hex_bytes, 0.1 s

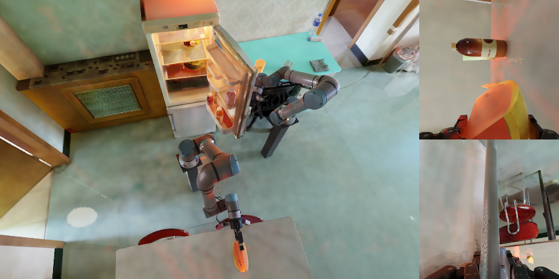R 298 1400 956, -32 50 -80, 93 -1 -38, 33. L 186 1465 42, 17 22 -96, -3 97 22, 76. Camera 1579, 0 88 47, 100 0 0

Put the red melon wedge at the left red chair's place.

8008008008008008009E27F68027FC800800800243
